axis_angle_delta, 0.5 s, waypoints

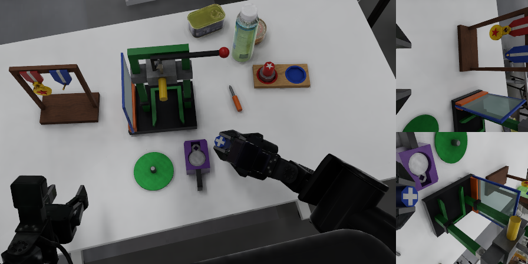R 440 -76 95, 64 54 -55, 77 -52 38, 26. L 376 265 117, 75 -13 -65, -17 -99 0, 53. Camera 136 32 900, 39 -6 -92, -16 -99 0

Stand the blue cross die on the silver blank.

right position: -0.6 3.4 0.0; rotation: 0.71 0.26 -0.66 22.3; gripper: 0.0
left position: 0.0 0.0 0.0; gripper: 5.4
